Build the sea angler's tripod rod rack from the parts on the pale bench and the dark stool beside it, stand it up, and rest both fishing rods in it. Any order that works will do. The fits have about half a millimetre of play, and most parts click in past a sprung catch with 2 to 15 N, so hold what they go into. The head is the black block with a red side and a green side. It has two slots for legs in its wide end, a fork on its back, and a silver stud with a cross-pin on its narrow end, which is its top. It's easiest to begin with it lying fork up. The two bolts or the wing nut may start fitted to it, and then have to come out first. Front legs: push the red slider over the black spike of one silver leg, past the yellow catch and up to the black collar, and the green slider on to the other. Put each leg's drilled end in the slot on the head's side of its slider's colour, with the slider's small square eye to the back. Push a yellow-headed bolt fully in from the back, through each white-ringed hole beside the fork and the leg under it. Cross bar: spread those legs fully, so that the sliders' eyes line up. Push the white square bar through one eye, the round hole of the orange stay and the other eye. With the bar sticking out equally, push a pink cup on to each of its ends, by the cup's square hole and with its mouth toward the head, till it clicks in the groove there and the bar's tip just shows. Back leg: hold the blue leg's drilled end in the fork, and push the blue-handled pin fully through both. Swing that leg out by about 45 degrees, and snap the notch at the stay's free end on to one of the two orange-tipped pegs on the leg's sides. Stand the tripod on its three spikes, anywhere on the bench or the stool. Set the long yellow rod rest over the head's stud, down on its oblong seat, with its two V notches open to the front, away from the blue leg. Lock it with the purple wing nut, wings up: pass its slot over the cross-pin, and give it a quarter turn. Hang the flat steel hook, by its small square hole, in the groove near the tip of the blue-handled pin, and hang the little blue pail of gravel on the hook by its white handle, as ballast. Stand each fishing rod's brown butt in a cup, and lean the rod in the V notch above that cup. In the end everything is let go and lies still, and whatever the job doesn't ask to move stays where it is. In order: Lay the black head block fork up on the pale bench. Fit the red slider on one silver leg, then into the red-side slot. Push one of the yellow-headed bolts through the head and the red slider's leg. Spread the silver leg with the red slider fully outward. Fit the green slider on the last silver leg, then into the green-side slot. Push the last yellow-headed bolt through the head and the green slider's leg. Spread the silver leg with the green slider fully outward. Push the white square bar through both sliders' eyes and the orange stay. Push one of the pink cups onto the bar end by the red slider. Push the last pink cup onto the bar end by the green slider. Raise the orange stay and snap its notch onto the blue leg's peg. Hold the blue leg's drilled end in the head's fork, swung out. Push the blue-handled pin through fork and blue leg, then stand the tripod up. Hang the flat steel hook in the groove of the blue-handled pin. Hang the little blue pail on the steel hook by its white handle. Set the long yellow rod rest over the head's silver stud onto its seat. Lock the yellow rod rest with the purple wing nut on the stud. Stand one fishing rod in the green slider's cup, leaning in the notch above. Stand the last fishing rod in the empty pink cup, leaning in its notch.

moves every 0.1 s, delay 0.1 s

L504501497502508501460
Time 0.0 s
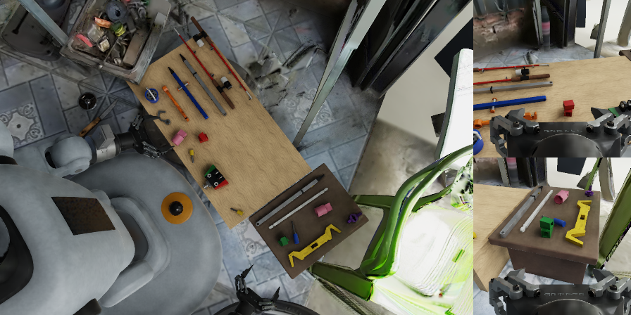C578 R527812225550559564578501438102e424715145 L453784332572559537545500411102e322709265

L508503494504515503460
L509504496505518503460
L510503494505518503471e491500548
L509504495506518503483e494500548
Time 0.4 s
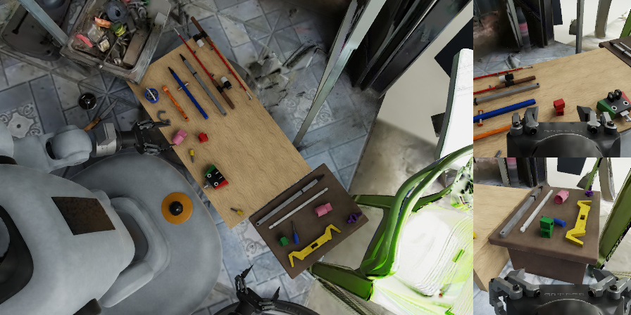C578 R527812225550559564578501438102e424715145 L456786329577560522523507403053e320709277

L511504492505519503492
L510504494505518503500
L510503495505518503500
L510504494505518503500
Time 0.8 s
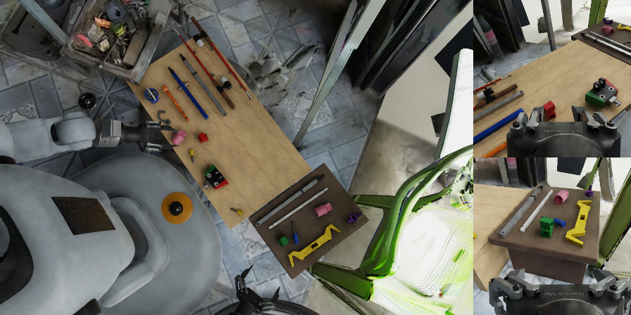C578 R527812225550559564578501438102e424715145 L460787326578563505496514401045e319709295

L510503495505518503500
L510503494505518503500
L510503495505518503500
L510504494505519503500
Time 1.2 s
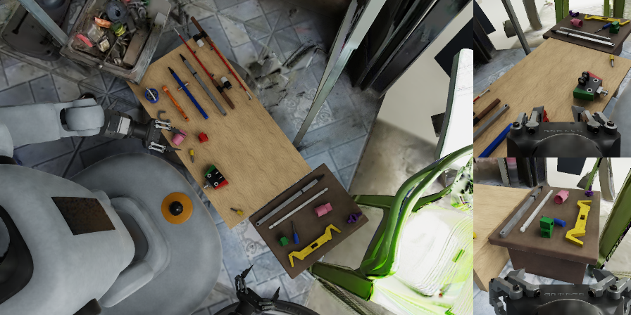C578 R527812225550559564578501438102e424715145 L463789322574566490469520407045e323710311

L511504495505519503500
L511503495505518502500
L510503495505518502500
L509504495505518503500
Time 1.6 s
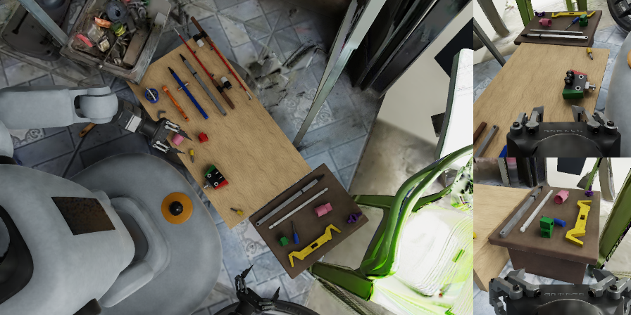C578 R527812225550559564578501438102e424715145 L467790319567570475444524420045e331711324

L511504496505518503500
L511503495505518503500
L511503496505518503500
L511503496505518502500
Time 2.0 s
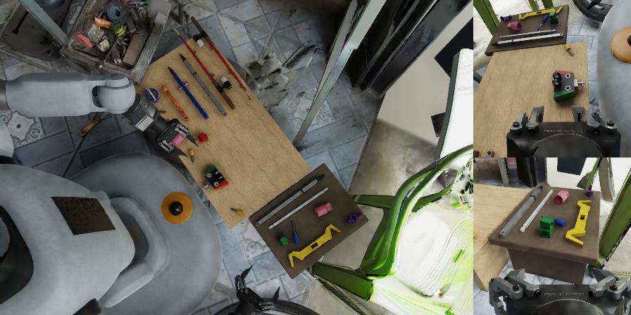C578 R527812225550559564578501438102e424715145 L470792316555575463424525440045e341714334

L511503496505517502500
L511503494505517503500
L512503494505518503500
L512503495505518502500
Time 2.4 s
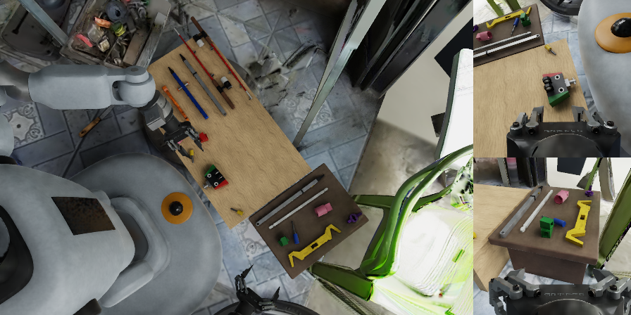C578 R527812225550559564578501438102e424715145 L474794314541580456410525464045e353717340

L511503495505518502500
L511503495505518503500
L512503495505518503500
L512503495505518503500
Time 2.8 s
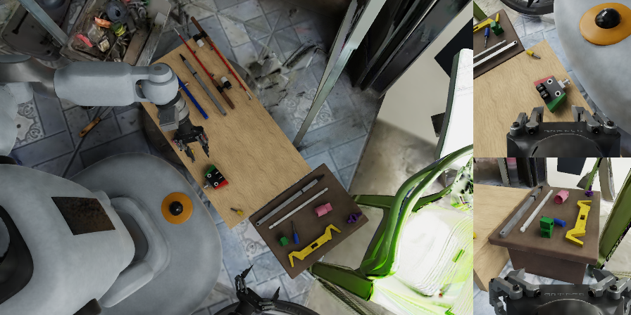C578 R527812225550559564578501438102e424715145 L477795311525585453403523491045e368720345

L511503495505518503500e539496515
L511503495505518503500e540491517
L509504496505518503500
L510504495505518503500
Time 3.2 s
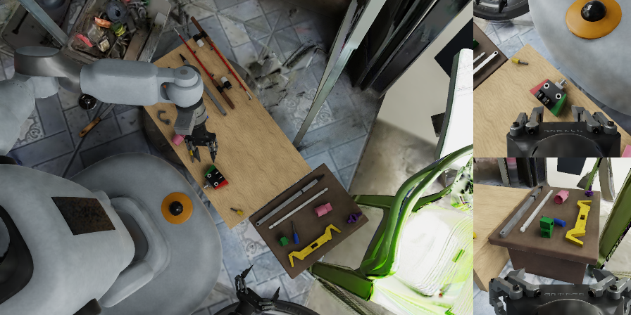C578 R527812225550559564578501438102e424715145 L481796309509589455403519518045e384719349

L510504495505518503500e542489510
L511503495505518503500e543484512
L510504498506518503500
L510504496505518503500
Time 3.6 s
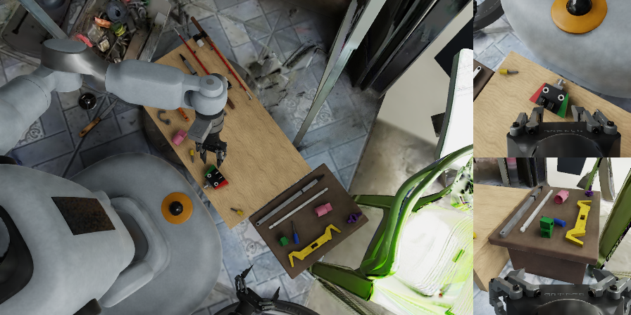C578 R527812225550559564578501438102e424715145 L484798306494592461411513544045e400715351

L509504495505518503500e542486501
L506502498503510502500e528481508
L505502501503509502500
L504504501504511502500
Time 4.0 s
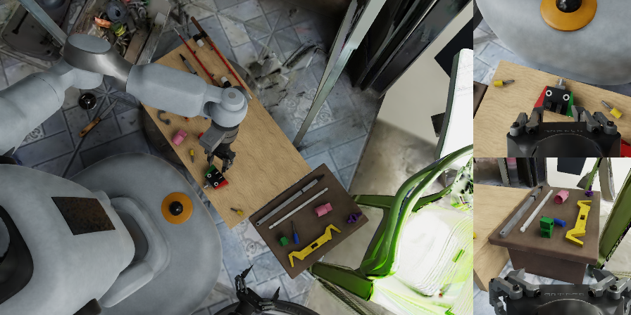C578 R527812225550559564578501438102e424715145 L487799305484593467421507560045e414711352

L507502496504511502500e529485499
L506502498503511502500e530480502
L506502502504512502500
L506503500504511502500
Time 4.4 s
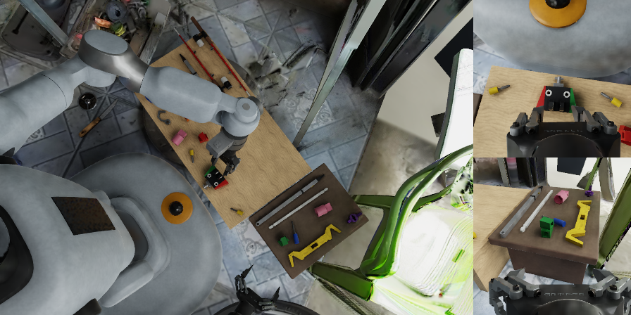C578 R527812225550559564578501438102e424715145 L489800303476594475432503573045e424706351

L505502498503507501500
L502501501e513485503
L500500502e508486506
L500500506
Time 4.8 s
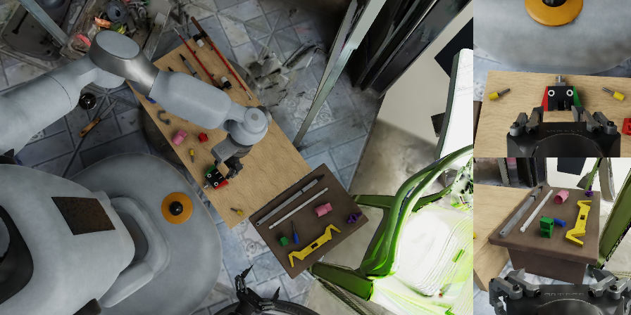C578 R527812225550559564578501438102e424715145 L491800302474594478437500577045e429704350

L499500502
hold
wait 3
R496499508498492498460
R492498516497485496460
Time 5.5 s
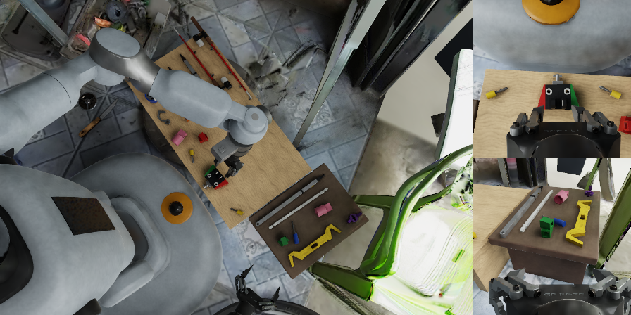C578 R526812226547559565581500441092e426714144 L490800303474594479436500577045e429702350

R493496519497482496460
R492498519496482496471
R493497519496481496483
R491497520496481496492
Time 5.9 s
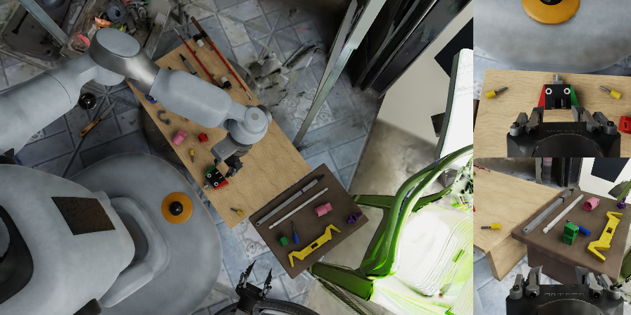C578 R522811234532561573593493465046e435713140 L490800303474594479436500577045e429702350

R493497519496482495500
R492497521497482496500
R492496521497481496500
R493496520496481495500
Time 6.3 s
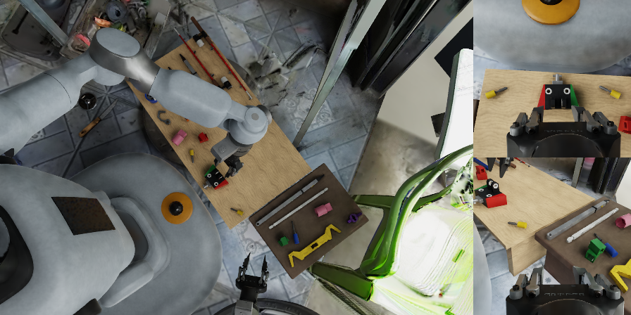C578 R518810241516563576599485491045e445713138 L490800303474594479437500577045e429702350

R493496519496482495500
R493495521497482496500
R493495522497481496500
R494495521497481495500
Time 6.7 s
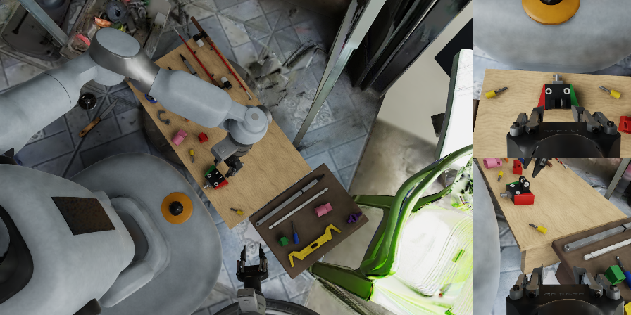C578 R514809249500567574596480519045e457714139 L490800303474594479437500577045e429702350

R494496520496482495500
R493496520496482495500
R493495522497481495500
R494494522497481496500
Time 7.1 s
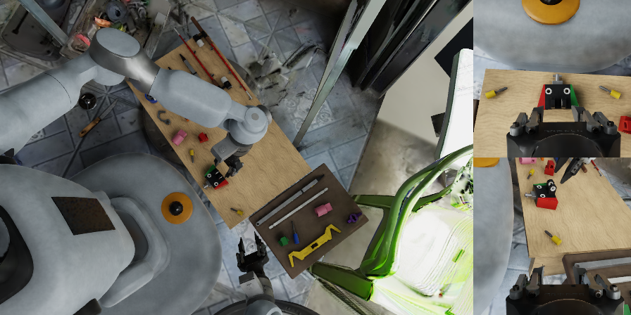C578 R510808256485572568586476545045e467716144 L490800303474594479437500577045e429702350

R495495521497482496500
R495496520497482495500
R494496520497482495500
R493495522497482496500
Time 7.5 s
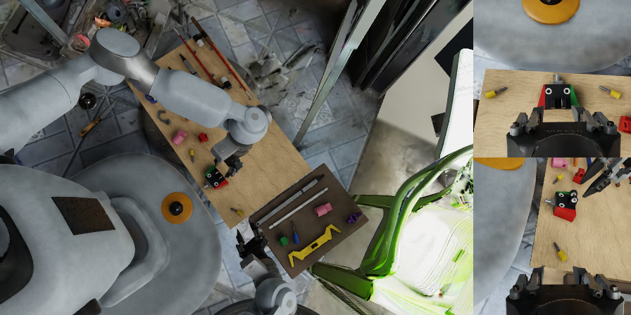C578 R507807263472577558570474567045e477719151 L490800303474594479437500577045e429702350

R494495523497482496500
R494496523497482495500
R494496523497482495500
R493495522497481496500
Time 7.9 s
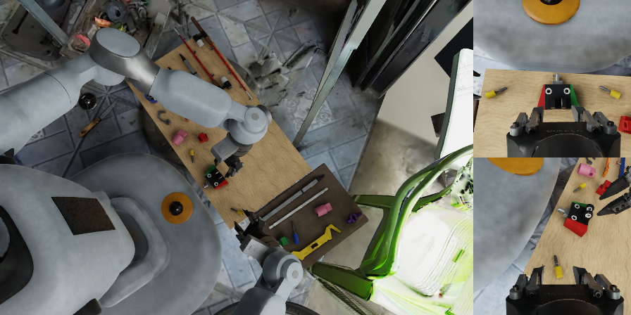C578 R503806271464582545548475584045e486722162 L490800303474594479437500577045e429702350

R493495522497481496500
R494496522497482495500
R493496522497482495500e527498533
R493496522497482496500e530493534
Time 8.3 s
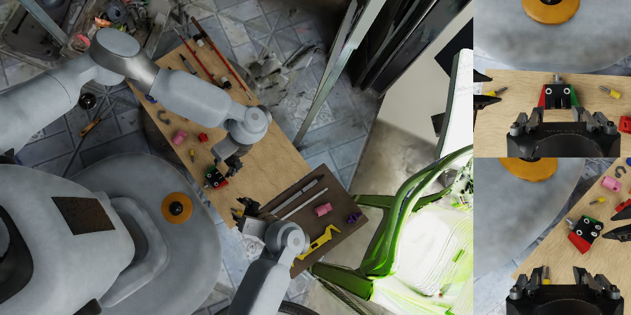C578 R500805278458586530522477595045e494724175 L490800303474594479437500577045e429702350

R494496520496481496500
R494496521496481495500
R494496522497482495500e525490539
R493496521497482496500e527485539
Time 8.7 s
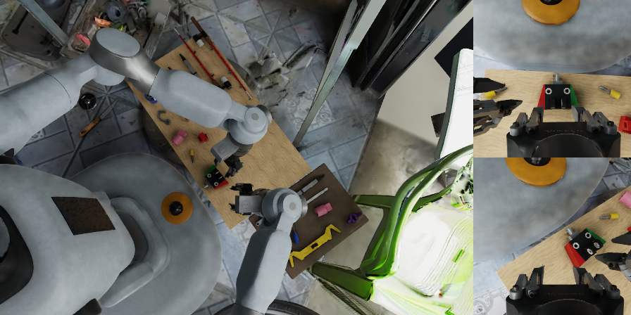C578 R496803286457589515495482598045e502722188 L490800303474594479437500577045e429702350

R499498511497489497500
R500499505499496499500
R500499503 L501500497
R499499503 L501500497
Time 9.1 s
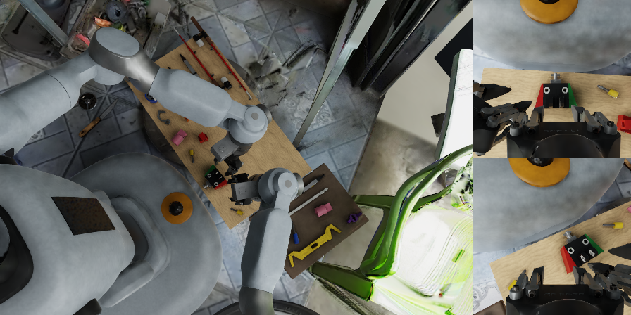C578 R496803288459591508485485598044e507720196 L490800304474594479436499577044e429702351

R499499503 L501500498
R498499503 L501500498
R498499503 L501500498
R498498503 L501500498
R498498503 L501500498
R498499503 L500500498
R498498503
R498498503
R498498503
R498498503
R498498503
R498499503
R498499503 L497506497
R498499503 L495511496
R498498504 L494510497e505491503
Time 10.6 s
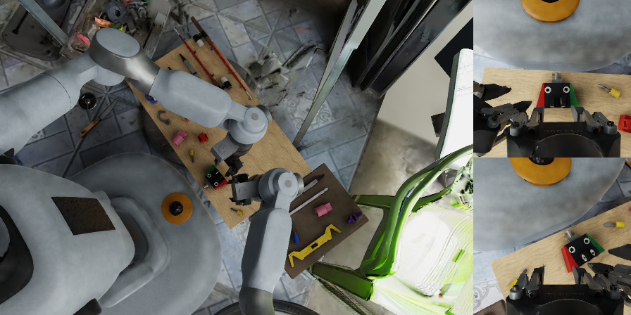C578 R496804288459591507485486598043e508719196 L490802303475594479437500577043e430702351

R498497505 L495509497e509486504
R498497505 L498507500
R498498504 L499507500
R498498504 L500505500e508489502
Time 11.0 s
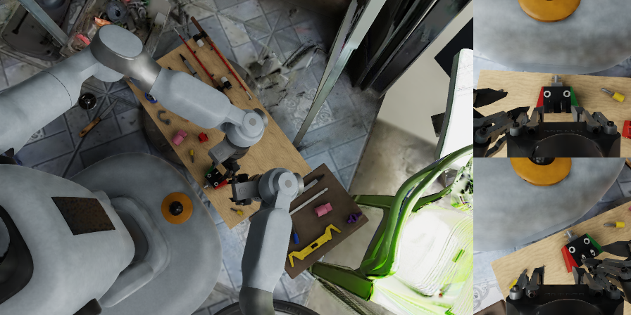C578 R496804288459591507485485598043e508719196 L488805302474594479437500577043e431699351

R498498504 L499505499e510486502
R498498504 L500505501
R498498503 L500503500
R499499502
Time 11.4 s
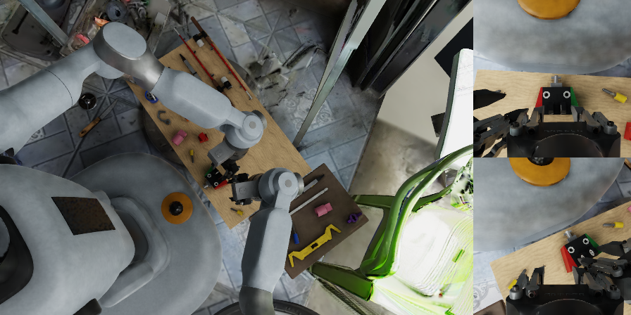C578 R496803288459591508485485598043e508719195 L488807302474594479436500577043e433697352

R499499502
R499499502
R499499502
R499499502
R499499502
R499499502
R507496492
R516494482500500499500
R529491484496497495496e521478497
R537490491493495493500e528473514 L499501504e506490502
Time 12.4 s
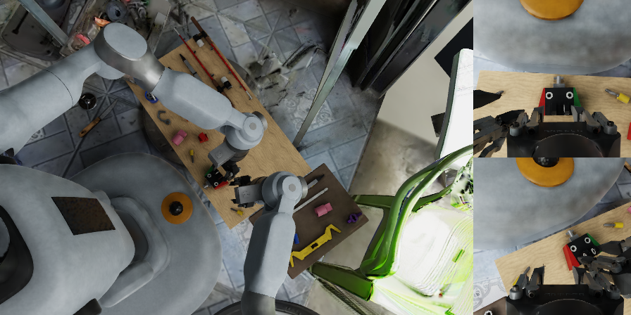C578 R500801285459591506483485597042e510716195 L488807300474594478437501577044e434696352

R537489498493494492500 L499501504e507488502
R537491497492493491500 L500500506
R536491499491491491500 L500500504
R531493500493493493500e520473524 L500500502
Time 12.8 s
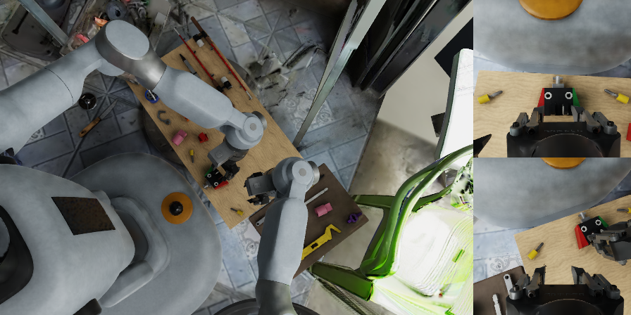C578 R513796285469595493471497596040e518708203 L488808301474594478437500577044e435694352

R531495495494490493500e519471521 L501502501
R535497488492487492500 L502504501e507495498
R534498489493486492500 L501503502e507494498
R534500490494487492500 L500501505
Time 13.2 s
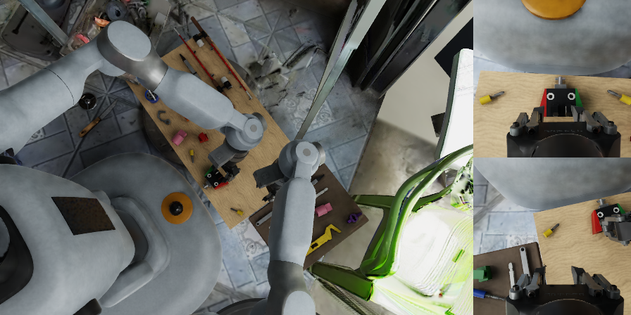C578 R524794284480596482455507589040e524699211 L488808300474594478437501577044e436693351

R534512489500490493500e509482502 L501500504
R531520491505493494500e508486490 L501500503
R529520484504495495500 L501500503
R522517487504497496500 L501500503500500500460
